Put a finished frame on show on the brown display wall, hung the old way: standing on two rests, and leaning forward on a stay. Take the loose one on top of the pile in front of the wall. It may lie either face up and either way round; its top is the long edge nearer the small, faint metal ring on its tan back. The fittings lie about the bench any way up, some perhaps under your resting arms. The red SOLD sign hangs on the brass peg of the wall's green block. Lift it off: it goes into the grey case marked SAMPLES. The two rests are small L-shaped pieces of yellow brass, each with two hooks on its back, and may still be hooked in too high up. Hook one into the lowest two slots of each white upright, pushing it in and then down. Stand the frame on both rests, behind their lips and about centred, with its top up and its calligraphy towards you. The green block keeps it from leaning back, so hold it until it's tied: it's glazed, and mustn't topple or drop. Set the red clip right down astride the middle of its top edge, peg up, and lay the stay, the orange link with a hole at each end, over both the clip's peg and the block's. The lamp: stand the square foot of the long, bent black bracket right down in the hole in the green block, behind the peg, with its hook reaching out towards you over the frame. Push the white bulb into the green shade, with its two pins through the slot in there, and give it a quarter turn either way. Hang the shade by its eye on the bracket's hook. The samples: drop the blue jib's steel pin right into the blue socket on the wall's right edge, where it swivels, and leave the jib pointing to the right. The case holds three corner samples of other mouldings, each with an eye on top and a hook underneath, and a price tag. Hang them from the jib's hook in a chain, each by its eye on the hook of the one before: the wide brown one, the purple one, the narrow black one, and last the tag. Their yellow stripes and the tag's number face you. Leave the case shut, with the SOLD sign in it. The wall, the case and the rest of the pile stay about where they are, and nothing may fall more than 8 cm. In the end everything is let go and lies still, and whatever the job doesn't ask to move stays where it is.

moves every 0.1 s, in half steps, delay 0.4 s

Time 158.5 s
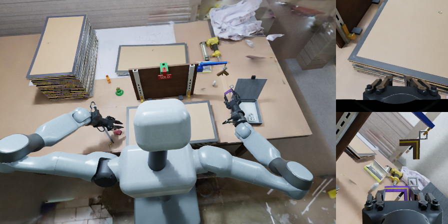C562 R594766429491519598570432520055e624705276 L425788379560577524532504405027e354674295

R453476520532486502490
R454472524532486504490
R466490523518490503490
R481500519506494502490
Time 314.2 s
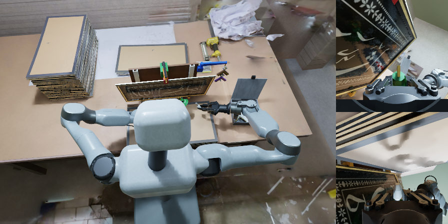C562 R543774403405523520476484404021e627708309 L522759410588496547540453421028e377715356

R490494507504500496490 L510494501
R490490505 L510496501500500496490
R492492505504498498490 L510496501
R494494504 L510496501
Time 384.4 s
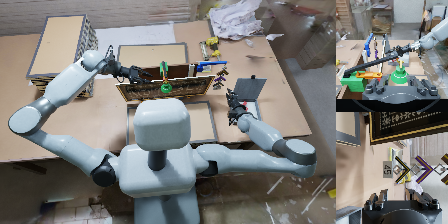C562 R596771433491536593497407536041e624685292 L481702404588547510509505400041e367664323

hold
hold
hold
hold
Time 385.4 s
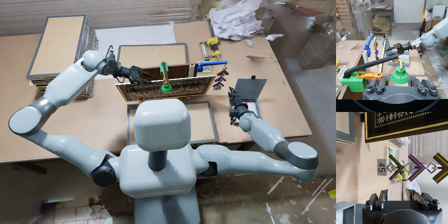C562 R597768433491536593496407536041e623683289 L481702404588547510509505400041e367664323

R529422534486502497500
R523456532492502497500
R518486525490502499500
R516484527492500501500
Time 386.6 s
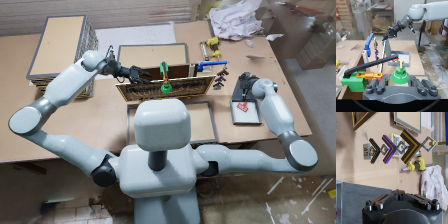C562 R609750444498567574497426567000e625689295 L481702404588547510509505400041e367664323

R509508519496500502500
R511514519
R514518521498500500500
R513518519
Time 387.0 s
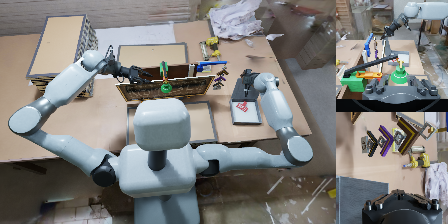C562 R613751448499571570497430571000e627696302 L481702404588547510509505400041e367664323

R505510514
R507514510
R511518509
R513524511e499526514
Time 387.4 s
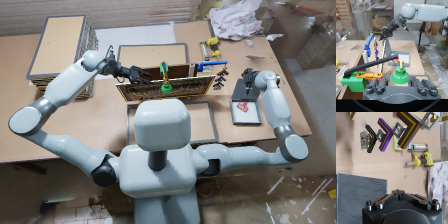C562 R616754451499573569497431573000e627703306 L481702404588547510509505400041e367664323

R509522509e499522512
R500500496
R500492480502502502500
R506490469504502500500e497422460
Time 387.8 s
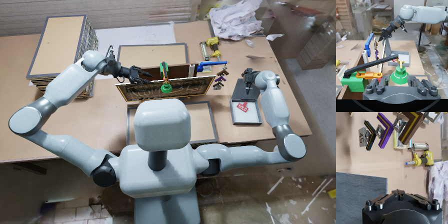C562 R618758453499573569497431573000e627706308 L481702404588547510509505400041e367664323

R507494465e493416458
R511498463502500494500
R509496465
R508500469500502498500
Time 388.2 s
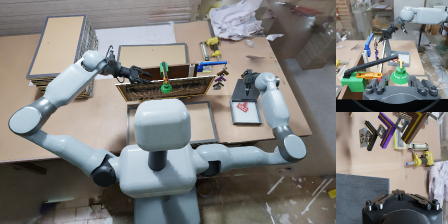C562 R617758452497571570499430571000e627704306 L481702404588547510509505400041e367664323

R508498473502502498500
R506498469504502500500
R505498465506500500500
R505498465506500498500
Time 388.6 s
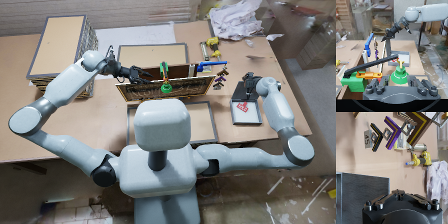C562 R617757447498569572498428569000e626691299 L481702404588547510509505400041e367664323

R505496465504502498500
R503496466504502500500
R504496476
R504500474504500500500
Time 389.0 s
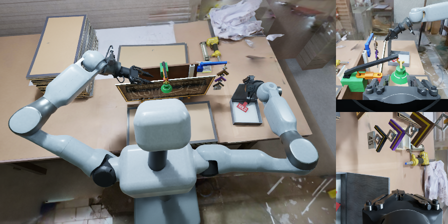C562 R618756442498566575498425566000e624685293 L481702404588547510509505400041e367664323

R504500472506502500500
R503502466506502500500
R504502468506502500500e489490465
R503502466506502500500e489492465
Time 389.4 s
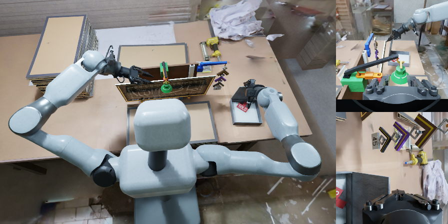C562 R618756436499564577499423564000e621680287 L481702404588547510509505400041e367664323

R504500468508500499500
R502500474
R504504474504502500500
R504506474
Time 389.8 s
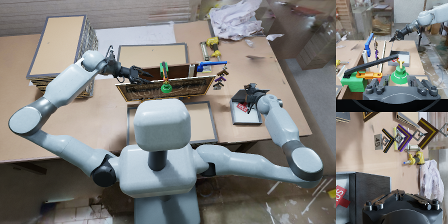C562 R617756431499560580499420560000e619677281 L481702404588547510509505400041e367664323

R504510468504502500500
R502510468
R502510468504502500500
R502510470506500500500
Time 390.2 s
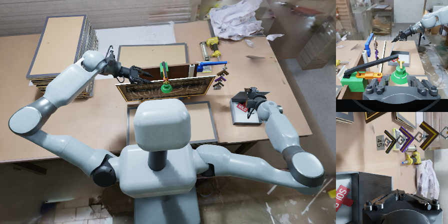C562 R617756426499556583499417556000e617675276 L481702404588547510509505400041e367664323

R502508474
R502510474
R502512474
R502514472
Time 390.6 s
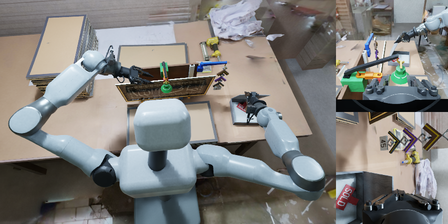C562 R617757420500553585500415553000e615673272 L481702404588547510509505400041e367664323

R502514472
R502514472498502500500
R502514472
R502510478
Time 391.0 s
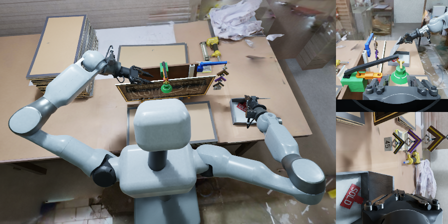C562 R617760415500552585500415552000e613671269 L481702404588547510509505400041e367664323

R502512480e495502486
R502516478e495504486
R502518478500502500500
R502518476
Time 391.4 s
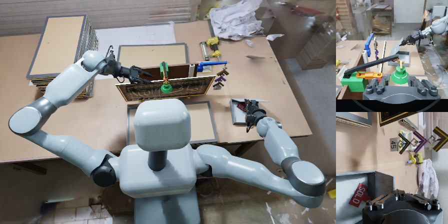C562 R617763410500553585500415553000e611670267 L481702404588547510509505400041e367664323

R500518476
R500518476498502500500
R501514482
R503516484
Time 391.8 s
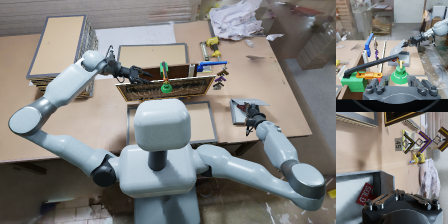C562 R617766406501553585500415553000e610670265 L481702404588547510509505400041e367664323

R503520482
R500524480498502500500
R500524480
R500524480
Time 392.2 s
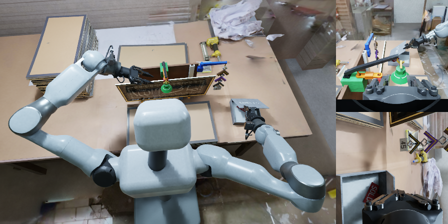C562 R617769402501554584501416554000e609670264 L481702404588547510509505400041e367664323

R500526480498500500500
R499522486
R499522488498502500500
R499524488
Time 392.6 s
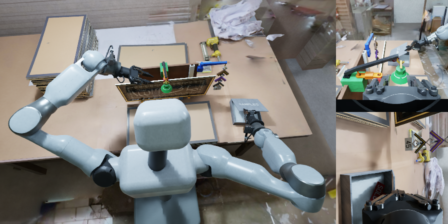C562 R617774399502554584501416554000e609670265 L481702404588547510509505400041e367664323

R497528486
R499530486
R501528488496500500500
R503526490
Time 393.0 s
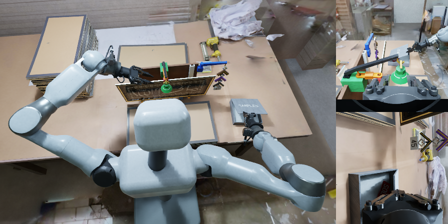C562 R617778396503555584501416555000e610670265 L481702404588547510509505400041e367664323

R503522490e506512500
R501514492e504510496
R502512498
R502516498
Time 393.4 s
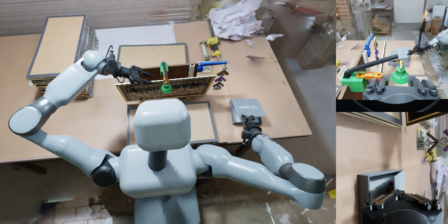C562 R617783394502556583501417556000e611671267 L481702404588547510509505400041e367664323

R502516496
R502514496498502500500
R502514498
R500514498
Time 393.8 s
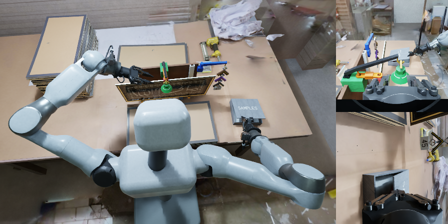C562 R617787392502556583501417556000e612673267 L481702404588547510509505400041e367664323

R500512498
R502510498
R502510498
R502510498
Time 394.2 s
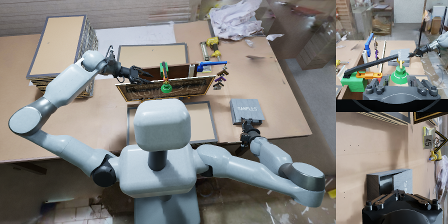C562 R617790392503557582502418557000e613674268 L481702404588547510509505400041e367664323

R502508498
R502508498
R504510500
R504510500
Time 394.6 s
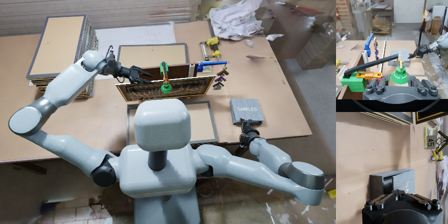C562 R616792391503557582502418557000e614675269 L481702404588547510509505400041e367664323

R502508498
R502508498
R502508498
R502504500
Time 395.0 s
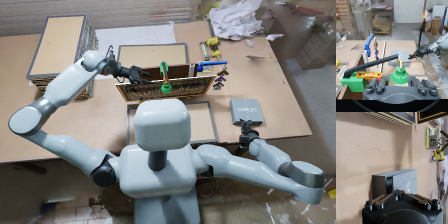C562 R617794391503557582502418557000e615676270 L481702404588547510509505400041e367664323

hold
hold
hold
hold
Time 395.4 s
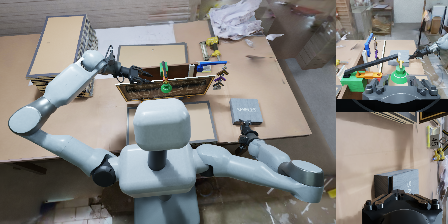C562 R616795390503557582502418557000e616676271 L481702404588547510509505400041e367664323

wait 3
R500504500
R500508500
R500510500
R500508500
R500508500
R500508498
R500508498
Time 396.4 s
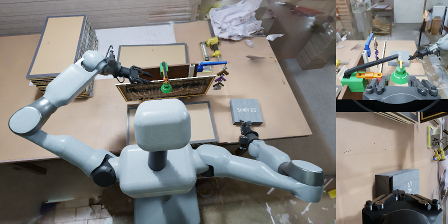C562 R617796391503557582502418557000e616677272 L481702404588547510509505400041e367664323

R500508498
R500510498
R500500500
R500500500500500500500
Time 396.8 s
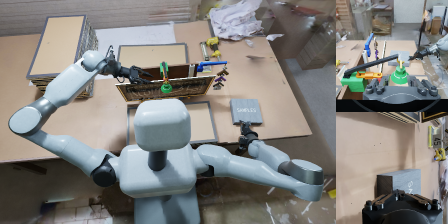C562 R617797391503557582502417556000e617678272 L481702404588547510509505400041e367664323

hold
hold
R501474492
R501448484
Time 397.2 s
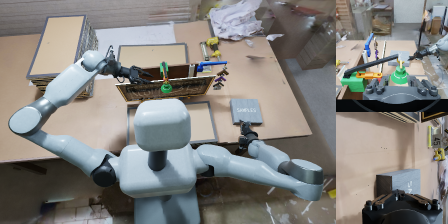C562 R617797391503556583502417556000e617678273 L481702404588547510509505400041e367664323

R506422475
R510416467
R510446477
R509480491
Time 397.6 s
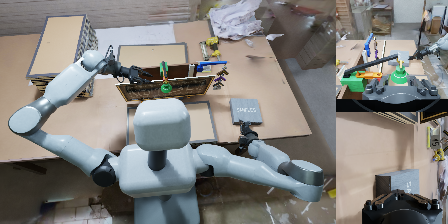C562 R616795390502556583502417556000e615676270 L481702404588547510509505400041e367664323

hold
hold
hold
R499474492500500500540
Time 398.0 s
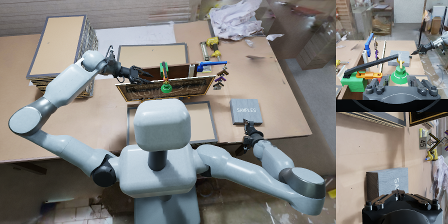C562 R617783386503556583502417556000e607667262 L481702404588547510509505400041e367664323

R501448484500500500540
R507460487500500498531
R508484493500502498511
hold
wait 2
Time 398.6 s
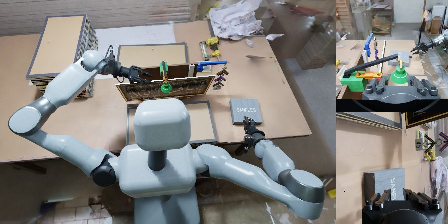C562 R617777384503556583502417556033e603665260 L481702404588547510509505400041e367664323

hold
hold
hold
hold
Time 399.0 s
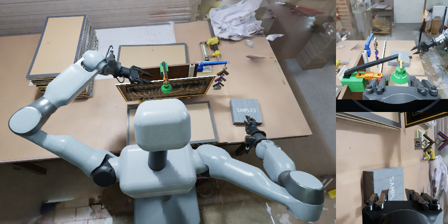C562 R617776383503556583502417556039e602663259 L481702404588547510509505400041e367664323

hold
hold
hold
hold
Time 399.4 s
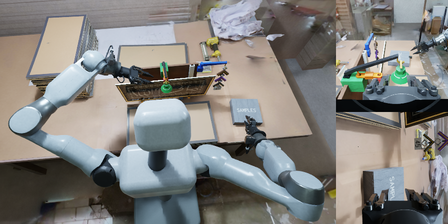C562 R618776383503556583502417556039e602663259 L481702404588547510509505400041e367664323

hold
hold
hold
hold
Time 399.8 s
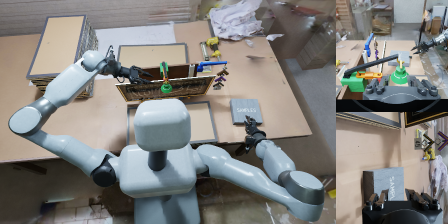C562 R618776383503556583502417556039e602663259 L481702404588547510509505400041e367664323

done
